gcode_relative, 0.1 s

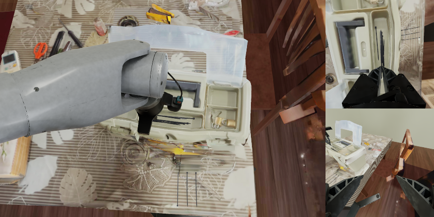R 256 -395 266, 77 31 -56, 39 -92 3, 78. L 378 88 194, 5 0 -100, -99 14 -5, 2. Camera 161 10 859, 33 7 -94, 2 -100 -6

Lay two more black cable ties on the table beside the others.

T2 G91 G1 X1.5 Y0.1 Z2.3 A0.0 B0.0 C0.0 S0.0
